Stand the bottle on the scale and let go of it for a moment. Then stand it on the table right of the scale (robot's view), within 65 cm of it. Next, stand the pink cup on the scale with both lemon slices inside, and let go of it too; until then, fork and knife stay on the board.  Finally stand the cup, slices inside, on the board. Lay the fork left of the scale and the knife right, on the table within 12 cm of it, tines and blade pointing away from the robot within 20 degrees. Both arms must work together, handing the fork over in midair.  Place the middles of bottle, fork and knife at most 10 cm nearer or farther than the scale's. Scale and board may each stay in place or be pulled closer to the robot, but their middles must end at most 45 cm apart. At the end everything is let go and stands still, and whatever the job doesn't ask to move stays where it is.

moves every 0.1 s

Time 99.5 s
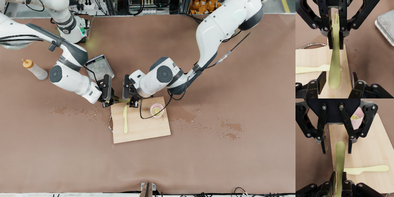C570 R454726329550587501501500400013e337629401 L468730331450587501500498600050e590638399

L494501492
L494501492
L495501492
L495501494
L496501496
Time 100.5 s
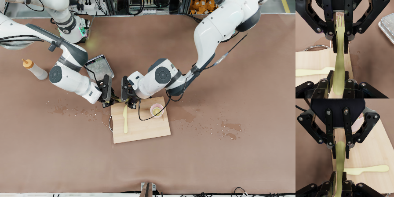C570 R454726329550586501500501400013e336629401 L466730329450586500499500600021e588640399

L502499502500501500479
L502500502500501500479
L502500502
L502499502
L502500502
L502500502
L502500502
L502500502
L502500502
L502500502
L502500502
L502500502
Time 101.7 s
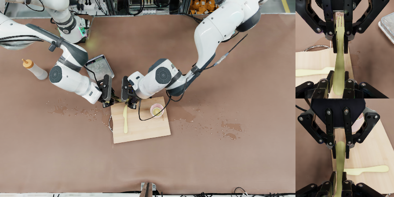C570 R454726329550586501500501400013e337629401 L466730328450586500500500600021e588640399

L502500502
L501500502
L501500502
L501500502
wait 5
R498500499500500501532
R498500499500500501532
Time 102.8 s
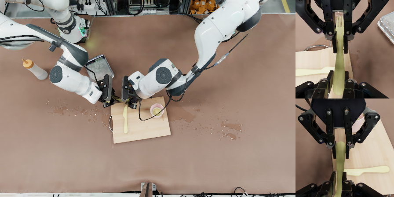C570 R454726329550586501500501400018e337629401 L467731329450586500500500600021e589640399

R498500499499500501532
R498501501500500501520 L500497498
R499502504500500501508 L499495495
R500502504 L499495494
R500502504 L498497495
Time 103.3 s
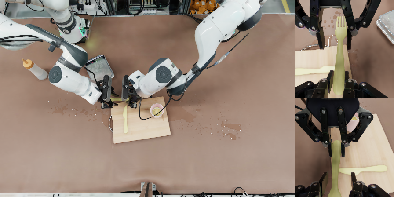C570 R454726328550586500500500400044e337629401 L467731330450587500501500600021e589639399

R500501504 L498498496
R500501504 L498500498
R500501503 L497500498
R500501503 L497500498
L497500498
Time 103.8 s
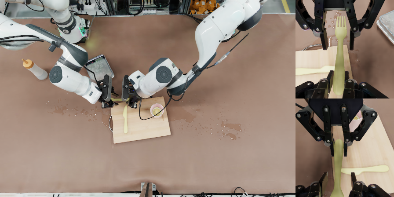C570 R454727329550587501501501400044e336629401 L467730329450587500500500600021e589639399

R495492500 L497500498
R491483499 L497501499
R488480499 L498502499
R487478500 L498502500
R488482503 L498502500
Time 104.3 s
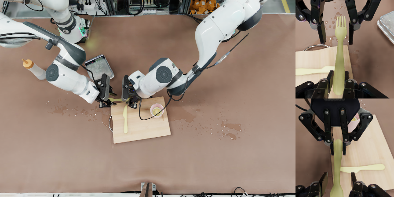C570 R452723328550587499500499400044e335628403 L467730329450587500500500600021e589639399

R490485504 L498502500
R493487505 L498502500
R494488505 L498502500
R494487504 L501500514501497500490
R493486504 L505498528500495500490
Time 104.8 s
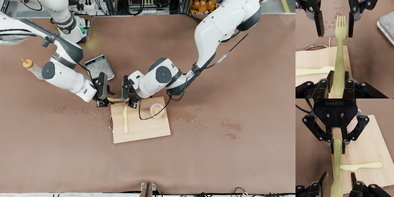C570 R450720328549587499500499400044e333627404 L467730329450587500500500600021e589639399

R494487504 L507497531500495500490
R494487504 L512495543499494499490
R494487505 L518492550499494498490
R494487505 L522490554499494498490
R494487504502498500500 L525491556499488496490
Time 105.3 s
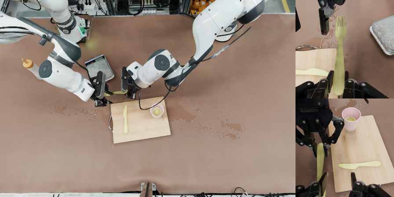C570 R448718328549587499500499400044e332626405 L464730343448585497491498600021e588631405

R494487502502497500500 L526492555499483495490
R498492499502490504506 L525494554499477494490
R501496494501483507506 L523494554499475494490
R506499490500477509506 L521493553499473495490
R512501485499475509500 L520493551499473496490
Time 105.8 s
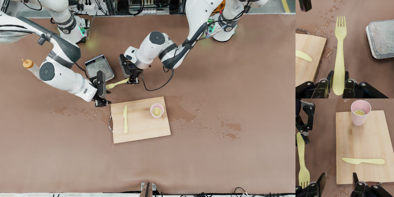C570 R446718329540592506515500401050e335626404 L465731361455588484462497593021e583619421

R515505483498474509500 L520493549499473496490
R515508483498474509500 L519494547499474496490
R513510482497474509500 L517496546499474496490
R512512482496474508500 L514498545500474497490
R512513482496473508500 L512501544500474496490
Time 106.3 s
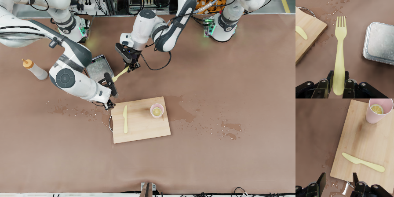C570 R448720325523597510542500409050e347628399 L465731377465589472435498576021e575614440

R512515483496473507500 L510503543501474496490
R512516483496473507500 L508504538500474497490
R513517483496473507500 L504506533499474498490
R513517484495473506500 L499508526498474498490
R513518485495473506500 L493512521497473498490
